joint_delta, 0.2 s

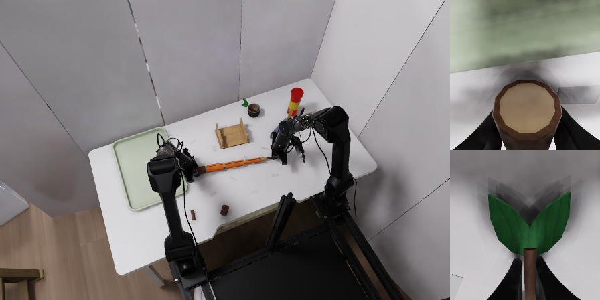R joints 13 110 -48 13 29 102, 287 -214 16, 3 13 -99, -98 17 -1, 8. L joints -11 126 -73 -37 48 -63, 354 139 19, -9 -45 -89, 98 -18 -1, 34. Camera -333 279 1292, 49 -20 -85, -38 -92 -1

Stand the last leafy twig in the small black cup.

R476493510499503480495 L506501498504505502489
